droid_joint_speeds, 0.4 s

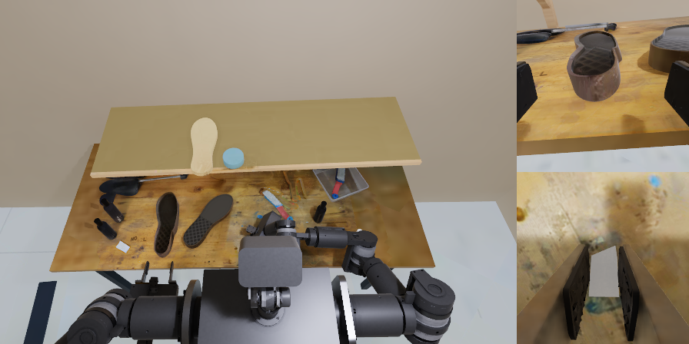R joints 149 -101 7 84 46 -76 -152, 340 40 16, 20 38 -90, 89 -46 1, 17. L joints -36 -42 150 -114 120 85 -119, 225 380 46, 99 1 -13, 0 -100 -8, 81. Camera -117 23 1190, 55 -1 -83, -1 -100 0

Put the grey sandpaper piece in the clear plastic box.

[0.04, 0.36, 0.25, 0.25, -0.01, -0.08, 0.07, 1.00, 0.00, 0.00, 0.00, 0.00, 0.00, 0.00, 0.00, 0.05]
